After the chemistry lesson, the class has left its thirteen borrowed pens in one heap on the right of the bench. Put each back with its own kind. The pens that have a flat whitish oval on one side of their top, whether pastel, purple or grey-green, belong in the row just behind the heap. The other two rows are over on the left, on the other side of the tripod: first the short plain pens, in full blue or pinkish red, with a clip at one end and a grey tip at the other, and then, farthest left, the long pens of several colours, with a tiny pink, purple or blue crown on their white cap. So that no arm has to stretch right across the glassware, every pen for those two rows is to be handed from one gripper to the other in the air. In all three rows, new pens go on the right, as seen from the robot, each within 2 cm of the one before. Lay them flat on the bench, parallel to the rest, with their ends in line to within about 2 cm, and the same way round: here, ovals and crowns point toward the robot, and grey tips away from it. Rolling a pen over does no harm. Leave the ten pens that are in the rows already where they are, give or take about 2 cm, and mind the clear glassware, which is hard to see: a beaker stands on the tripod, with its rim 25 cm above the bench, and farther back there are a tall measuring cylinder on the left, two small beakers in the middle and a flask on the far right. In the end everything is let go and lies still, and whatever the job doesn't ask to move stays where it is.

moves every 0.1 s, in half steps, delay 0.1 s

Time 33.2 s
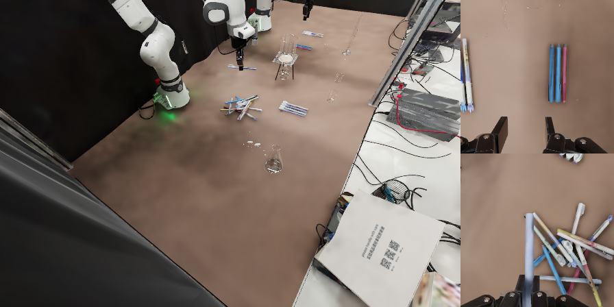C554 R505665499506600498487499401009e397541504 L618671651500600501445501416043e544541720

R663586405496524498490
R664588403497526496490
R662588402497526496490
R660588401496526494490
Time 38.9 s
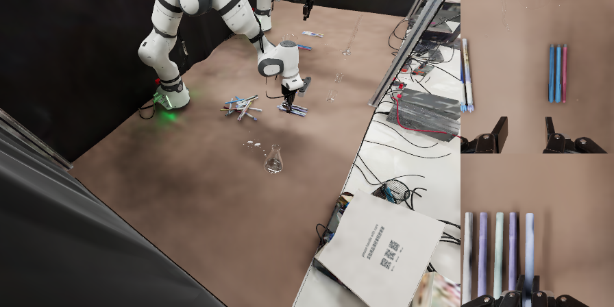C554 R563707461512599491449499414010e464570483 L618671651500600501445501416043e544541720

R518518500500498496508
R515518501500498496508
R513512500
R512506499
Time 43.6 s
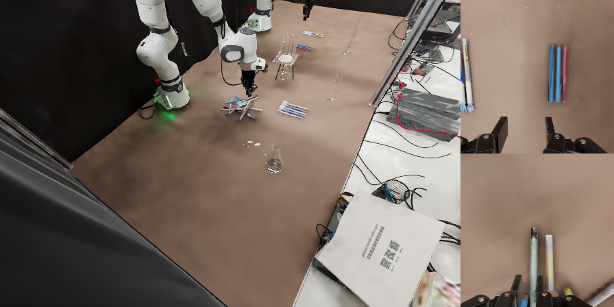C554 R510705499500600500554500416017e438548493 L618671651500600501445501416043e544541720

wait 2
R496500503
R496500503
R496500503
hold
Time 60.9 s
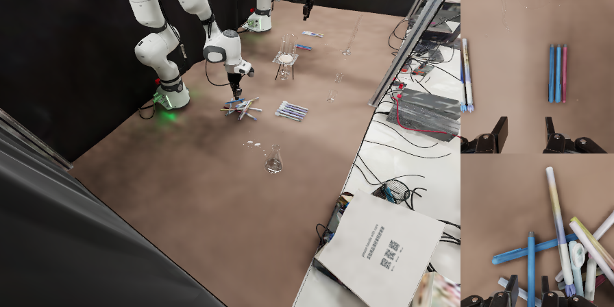C554 R491704493500600500536500407027e426544496 L618671651500600501445501416043e544541720

R504514502
R502524501
R501530503
R502530501
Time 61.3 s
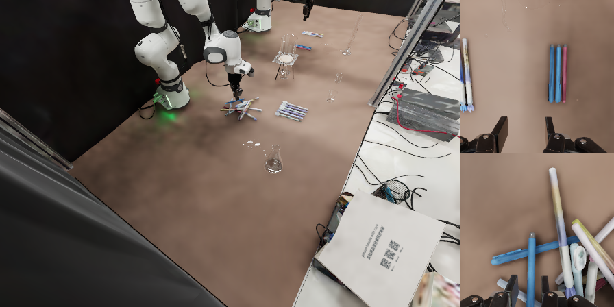C554 R491706493501600499539499408027e428544494 L618671651500600501445501416043e544541720

R502528501501506503500
R506522501501506503500
R510516503
R513510504
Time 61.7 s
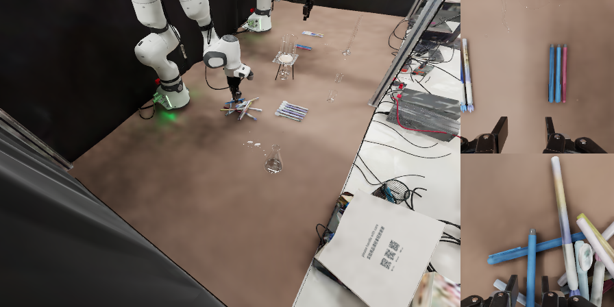C554 R490709493500600500539500408027e431546492 L618671651500600501445501416043e544541720

R513508504
R513506504
R512506503
R512504503
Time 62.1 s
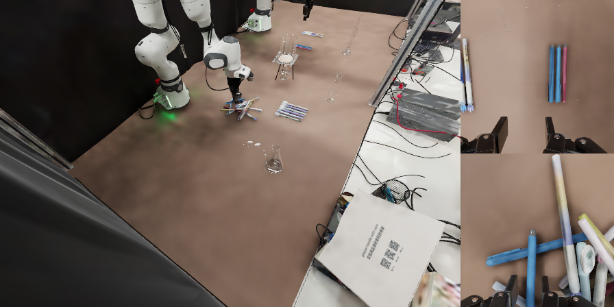C554 R490710493500600500539500408027e433546491 L618671651500600501445501416043e544541720

R512504503
R512502503
R514502502
R512502503
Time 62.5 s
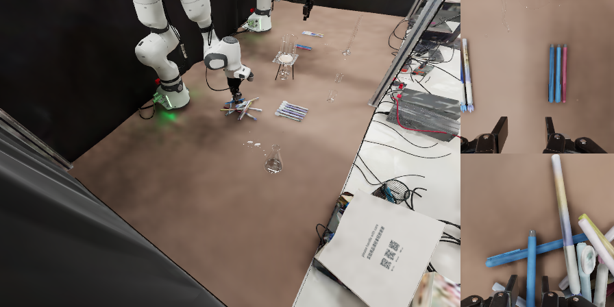C554 R491710493500600500537500407027e433547491 L618671651500600501445501416043e544541720

R508502502
R502502501500502500473
R498500499500500500473
R496498498500500500473
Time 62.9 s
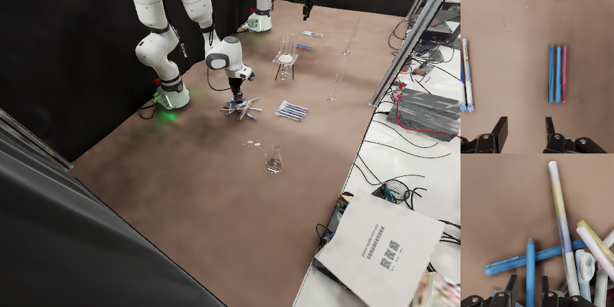C554 R492711493500600500536500407012e434547491 L618671651500600501445501416043e544541720

R496498498500500500488
R496498498500500500491
R498498499500500500492
R498498499500500500491
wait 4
R496484498
R498472499
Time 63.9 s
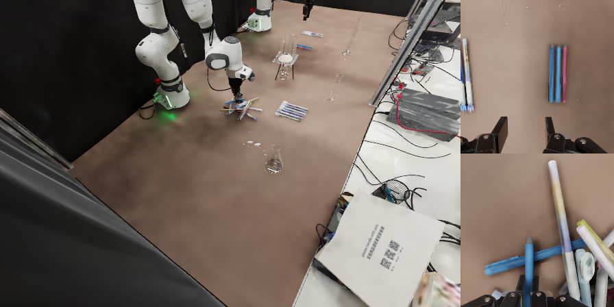C554 R492711494500600500536500407008e434547491 L618671651500600501445501416043e544541720

R497452496
R496432494
R495404496494500499491
R491382500494502499491
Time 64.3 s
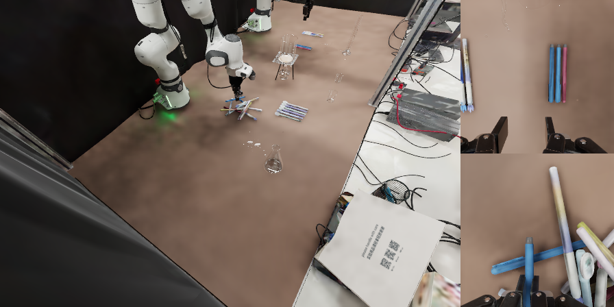C554 R492704495498600503534503406008e425544497 L618671651500600501445501416043e544541720

R488360516493510497491
R484346532493516497491
R481340549494520495491
R480338557495526496491
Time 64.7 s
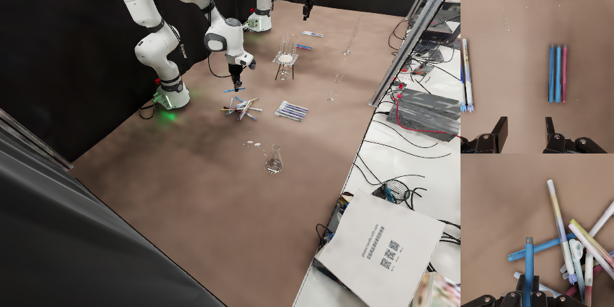C554 R492687498497600501528502404008e408542507 L618671651500600501445501416043e544541720

R482354556496526494491
R486370553498526495491
R490400544501520494491
R493426537503516495491
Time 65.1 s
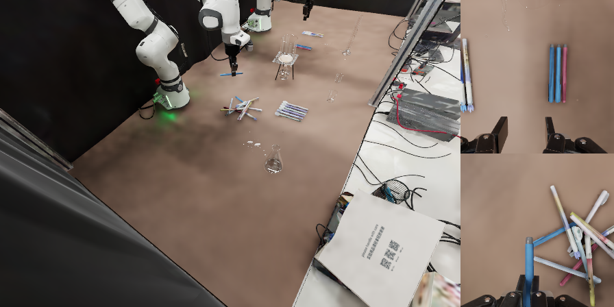C554 R489669504498600498516499401008e387544517 L618671651500600501445501416043e544541720

R498454528502510496491
R500472522504506497491
R501482521
R502486519
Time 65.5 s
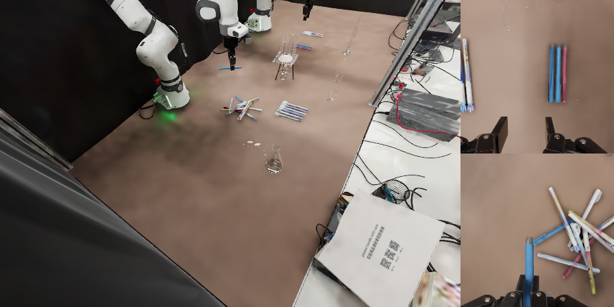C554 R489665505499600497512498401008e381546519 L618671651500600501445501416043e544541720

R502486519
R502486519
R501486516
R499488511
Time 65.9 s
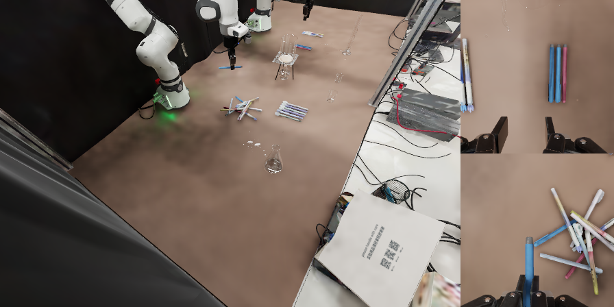C554 R489664507499600499512499401008e381546519 L618671651500600501445501416043e544541720

R498492504
R498496499
hold
R497502496
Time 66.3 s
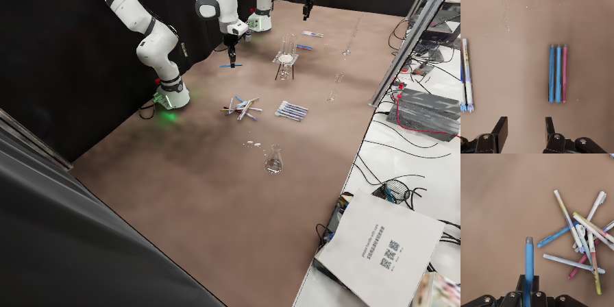C554 R489662508500600499512499401008e379546519 L618671651500600501445501416043e544541720

R497504496
R499504497
R498504499
R498504499
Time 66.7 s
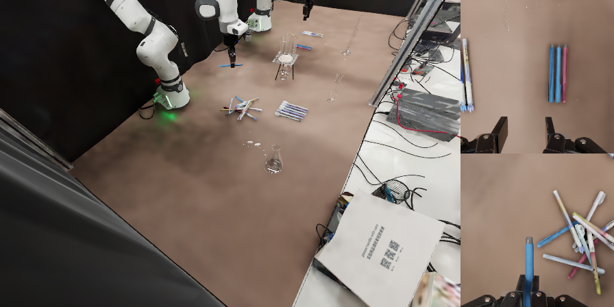C554 R489662508500600500511500401008e379546519 L618671651500600501445500416043e544541720

R498506499
R498504499
R499504497
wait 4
R516496517505506494491 L485492484496500503500
R528492533511512490491 L473484469493500505500
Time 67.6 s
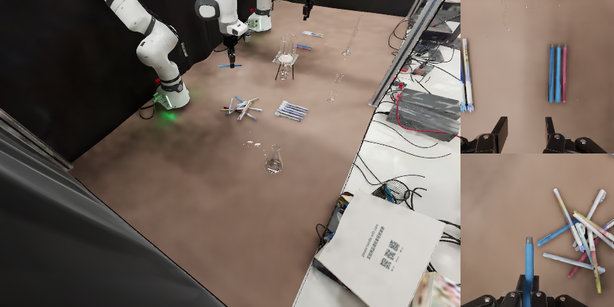C554 R489663508500600500511500401008e379546519 L618671651500600500445500416043e544541720

R553484565524526483491 L445466438484500510500
R570478589534536476491 L425450415478500514500
R590472614546546473491 L406432395472502517500
R601472628552550474491 L392420386471502519500
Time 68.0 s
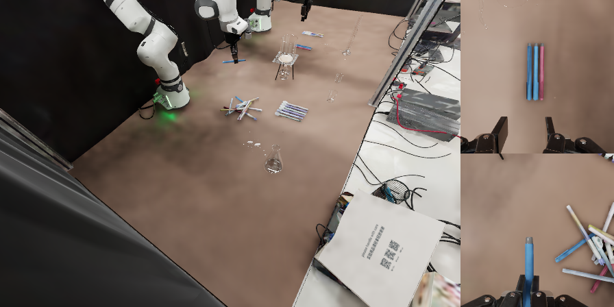C554 R498659519514598514497515401008e379546517 L609668639494599491447489416043e543541722

R606474635559552479491 L387414384470502521500
R610476637563552484491 L385412383468502520500
R617476640568550488491 L387416384467502522500
R621476640570548489491 L387418384467502522500
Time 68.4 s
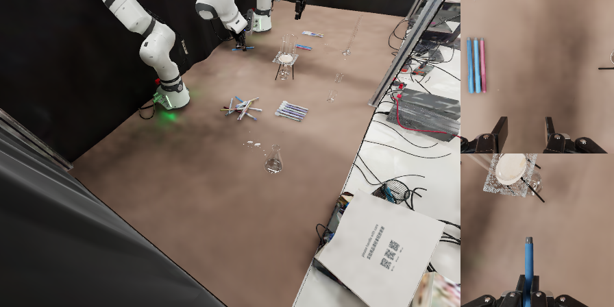C554 R511652539534586538476547415008e384544511 L592656621484595474449469420043e542541726

R621474636563540493491 L388420382469504523500
R619472626555532495491 L389420380468502520500
R609464610540520499491 L390422377468502520500
R599454598527512500491 L392424373468502520500
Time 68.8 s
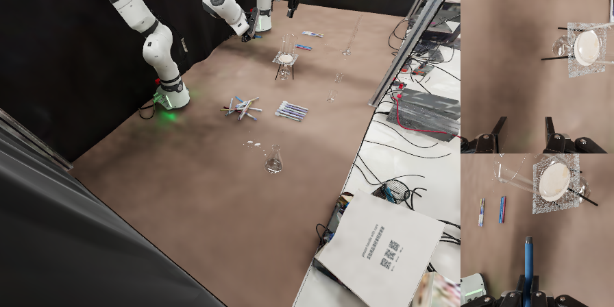C554 R524646558547570554465571439008e396541508 L575645603473587459454450427043e542541728

R579458576515508501491 L395428372468502520500
R562462561509506500491 L397432367468502520500
R540480541505504503491 L399446363471502519500
R526494528 L400458361473502518500
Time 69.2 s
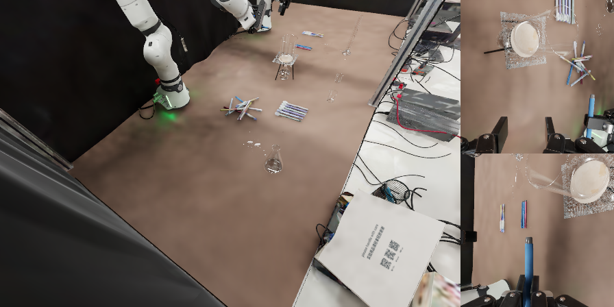C554 R533639566549565558465575444008e403541508 L558633586464575444459434437043e544541725

R521504517 L414492370480502515500
R518508513 L428522377486502511500
R518510513 L450540401493502505500
R517510510 L468546418
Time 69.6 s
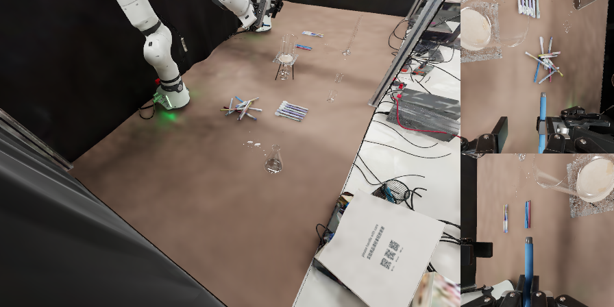C554 R533639568549565558464575445008e405541508 L545632571460567438463426444043e547541716

R514508507 L484532441
R510504503 L493516459
R505500498 L498502472
R500498496 L499496479
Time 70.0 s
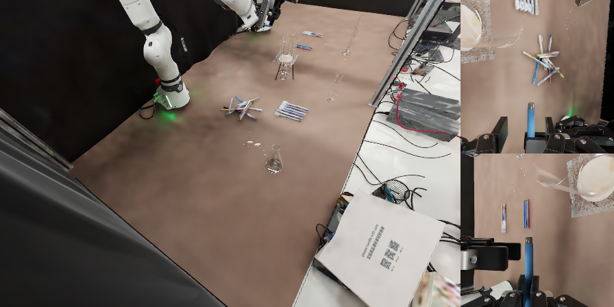C554 R535640569548566558463575445008e408541508 L543637566459567438463426444043e550541708

R497496496 L499494484
R495496497 L499496484
R495496497 L498498486
R495496497 L499502488
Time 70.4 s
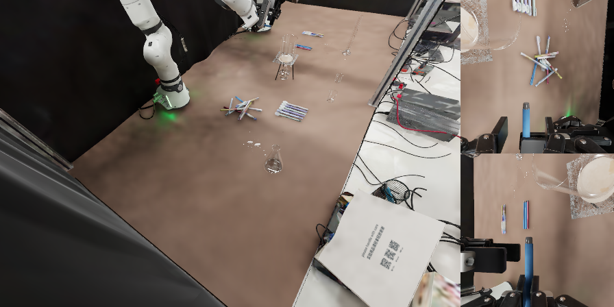C554 R536640569548566557463575445008e408541508 L543636565459566437464425444043e550541707

R495496497 L497504492
R495496497 L498504495
R495496497
R495496497
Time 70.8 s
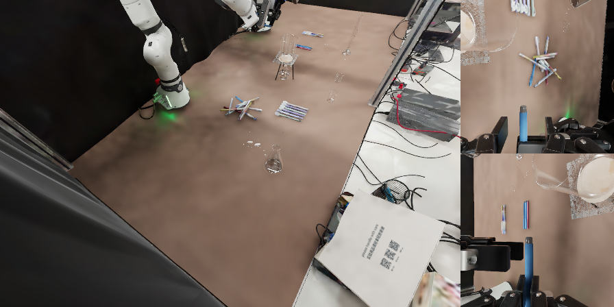C554 R536640569548566557463575445008e408541508 L543637564459566438464425444043e550541706

R495496497
R495496497
R494498499
R494500499
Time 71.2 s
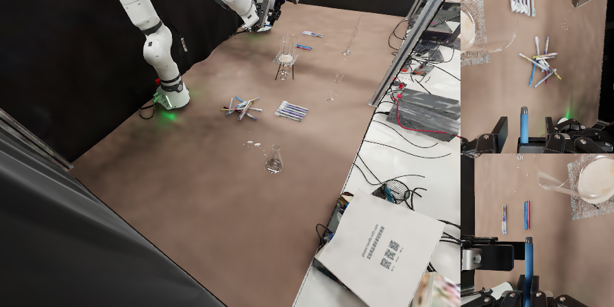C554 R536639569549566557463575445008e408541508 L543637564459566438464425444043e550541706

R494502499
R494504499
R496502500
hold
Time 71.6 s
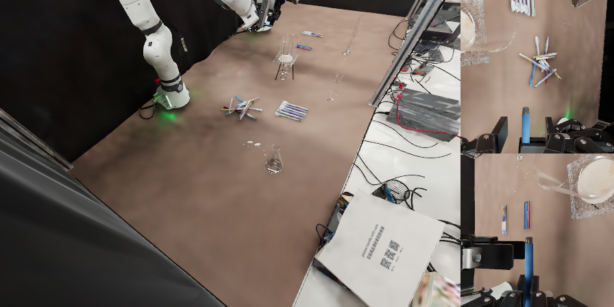C554 R535640568549566557463575445008e407541508 L543637564459566438464425444043e550541706

hold
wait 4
L498504499
L495510493
L495510493
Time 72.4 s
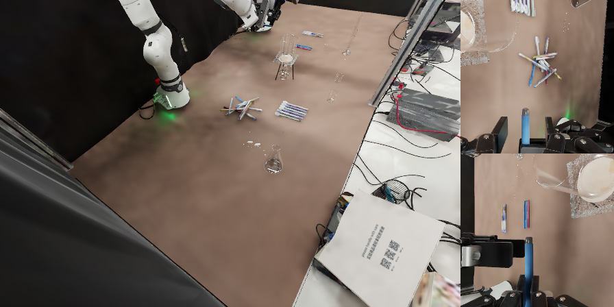C554 R535640569548566557463575445008e407541508 L543637564459566437464425445043e550541706

L495512493
L495514491
L497518488
L494522484
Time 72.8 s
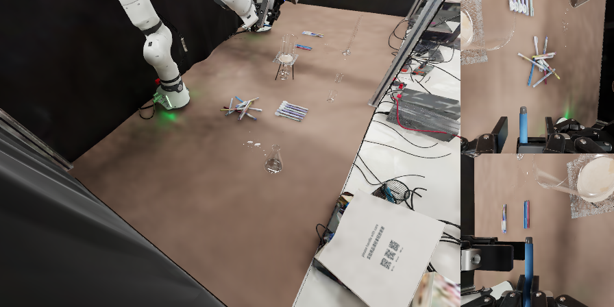C554 R535640569548566557463575445008e407541508 L542636563459566437464425445043e550541705

L495524482
L493522481
L496520480
L496516480
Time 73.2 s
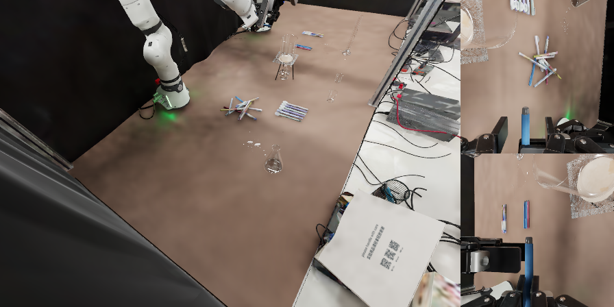C554 R535640569548566557463575445008e407541508 L541638563459566437464425445043e550541704

L498514481
L499514484
L499512484
L500512487
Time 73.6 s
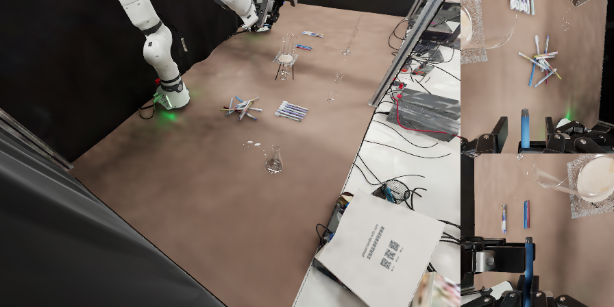C554 R535640569548566557463575445008e407541508 L541639562459566437464425445043e550542703

L500510487
L500510487
L500510487
L500508491
L501504494502500501460
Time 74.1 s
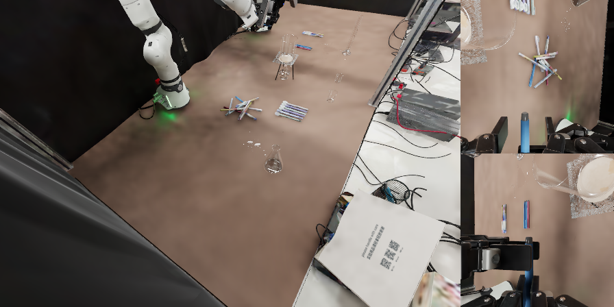C554 R535640569548566557463575445008e407541508 L541640561459566437464425444043e551542702

L501500498500500500460
L502498501500500500460
L501496503500500500473
L500496504500500500488
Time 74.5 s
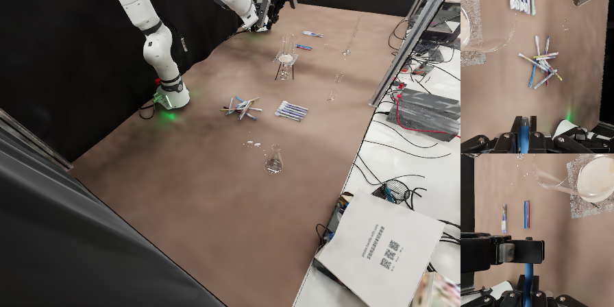C554 R535640568548566557463575445008e407541508 L541641560459566438464425444009e551542700

L500496504500500500491
L500496504500500500491
L500496504500500500491
L500496504
L500496504
L500496504
L500496504
L500496504
L500496504
L500496504
L500496504
L500496504
L500496504
L500498504
L500498504
L500498504
R500504500
R498504499
R499506497
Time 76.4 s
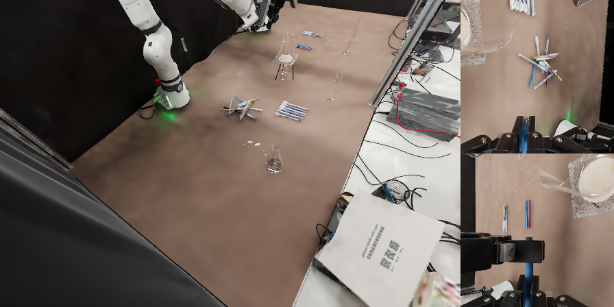C554 R535639569548566558464575445008e407541508 L541640560459566437464425444009e551542701

R499506497
R499506497
R499506497
R499506497
R499506497
R500506496
R500506496498502499523
R500506496498502499523
R500506496498502499523
R502502501500500500514
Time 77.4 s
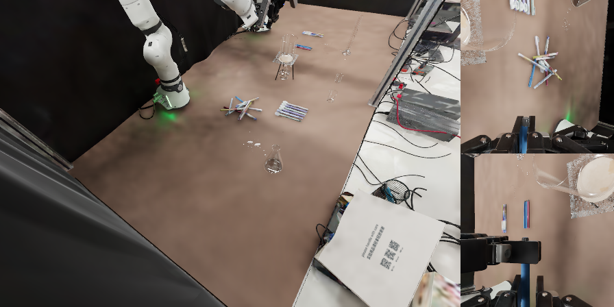C554 R534640568548567557463574445031e407541508 L541639561459566437464425445009e551542701

R505494504 L500508500
R505494504 L500508500
R505494504 L500508500
R505494504 L500508500
R505494504 L501508498
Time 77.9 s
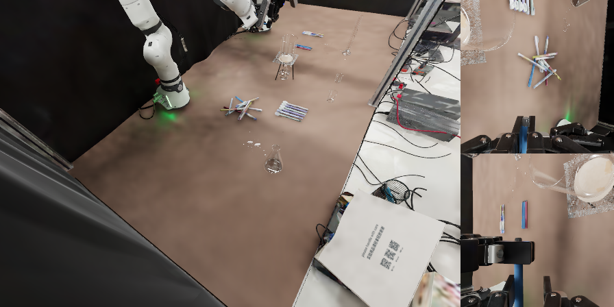C554 R534641568548567557463574445031e407541508 L541640561459566437464425444009e551542702

R505494504 L499506497
R505494504 L500504496
R505494504 L500502496
R495480493 L500502496
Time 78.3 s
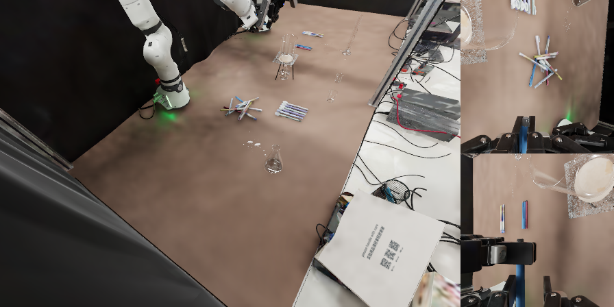C554 R535640568548566557463575445031e407541508 L541640561459566438464425444009e551542702

R483470481 L500502496
R466474446489494499500 L510500511
R447478417480486499500 L520498527
R435522385462474500500 L547506556504500497491
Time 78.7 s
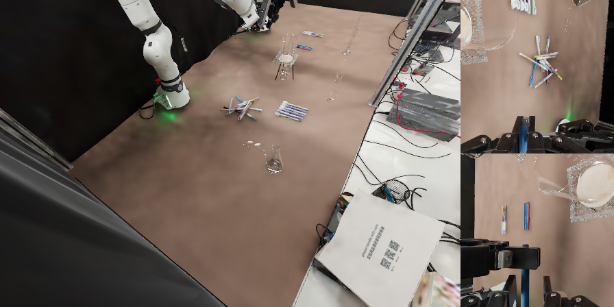C554 R535638564548568556466573441031e404541507 L541640561459567438464425444009e551542702

R430562364449464500500 L568512581507500495491
R432596354442456501500 L591530601516502490491
R438614355439450502500 L602546611522500486491
R444618358440444505500 L606560613527498484491
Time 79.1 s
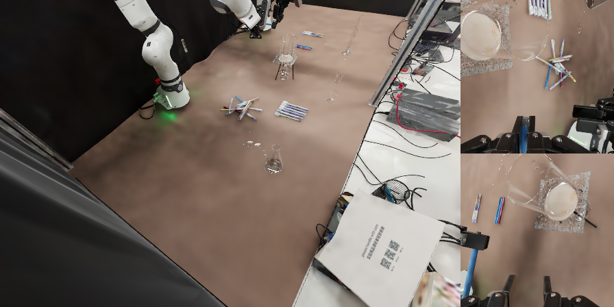C554 R529648545538581545480554418031e401541507 L554646572462573443459432439009e551541706

R451620361441442507500 L606568608530498483491
R456624364443440513500 L603572605531498482491
R460626366447438514500 L603572600531498482491
R462628366449436518500 L602572598530498483491
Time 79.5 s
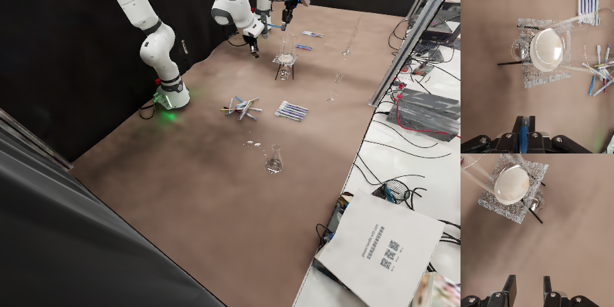C554 R522667522523594525509523403031e409541505 L573660589473587458452450428009e552541708

R462626366452434521500 L603574596530498483491
R465626370456434523500 L604576592530498483491
R471622375460436523500 L605582590531498482491
R483620401471448519500 L605586586533498482491
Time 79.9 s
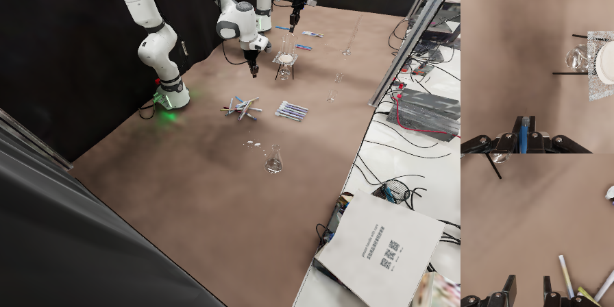C554 R516683504508599508535505406031e420542500 L587669603482594471448466422009e554541707

R492620428480460515500 L607590582533498482491
R499602460489474510500 L609592579531496482491
R504582482495484506500 L611594578531496482491
R504550495498494504500 L602598569527496484491
